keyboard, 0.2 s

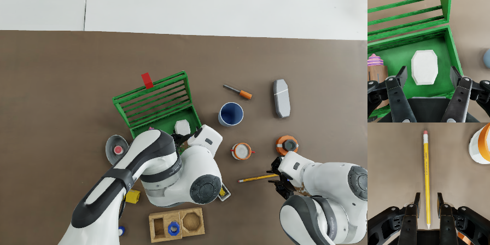R 323 833 -57, -17 99 -3, -13 1 99, 28. L 26 809 97, -9 88 46, 99 2 16, 73. Camera 875, 2 99 15, 100 -2 0

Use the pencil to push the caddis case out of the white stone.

R> a1 f6 s2 x1
